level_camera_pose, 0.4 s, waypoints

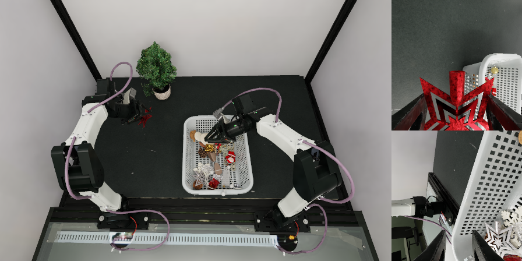R 22 758 442, -86 51 -9, 48 85 24, 24. L -236 753 565, 61 70 37, 75 -66 -1, 52. Camera 941, -3 84 54, 100 4 0
R505690360414551491548585524024 L441688391561570537575434499052

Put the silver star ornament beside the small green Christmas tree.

R505702353429568483561573531023 L429696397541584537589455504047
